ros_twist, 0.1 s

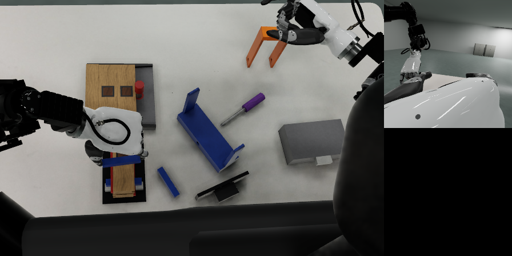R 474 -75 311, -9 98 15, 99 7 12, 56, tips -36 106 225, -28 178 203, -40 120 159, -60 125 150, -80 130 142. L 262 199 125, -27 -5 -96, 12 -99 2, 73, tips 35 98 227, 27 187 204, 41 123 159, 61 128 151, 82 134 144. Camera 5 181 879, 39 -16 -91, -6 -99 14

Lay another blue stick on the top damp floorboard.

right_twist: {linear: {x: 0.000, y: 0.000, z: 0.000}, angular: {x: 0.00, y: 0.00, z: 0.00}}
right_gripper: {position: 0.061}
right_thumb: {thumb_x: 0.000, thumb_y: 0.000, thumb_z: 0.000}
right_index: {index_x: 0.000, index_y: 0.000, index_z: 0.000}
right_middle: {middle_x: 0.000, middle_y: 0.000, middle_z: 0.000}
right_ring: {ring_x: 0.000, ring_y: 0.000, ring_z: 0.000}
right_little: {little_x: 0.000, little_y: 0.000, little_z: 0.000}
left_twist: {linear: {x: -0.050, y: -0.010, z: 0.013}, angular: {x: 0.01, y: 0.05, z: -0.18}}
left_gripper: {position: 0.028}
left_thumb: {thumb_x: 0.000, thumb_y: 0.000, thumb_z: 0.000}
left_index: {index_x: 0.000, index_y: 0.000, index_z: 0.000}
left_middle: {middle_x: 0.000, middle_y: 0.000, middle_z: 0.000}
left_ring: {ring_x: 0.000, ring_y: 0.000, ring_z: 0.000}
left_little: {little_x: 0.000, little_y: 0.000, little_z: 0.000}
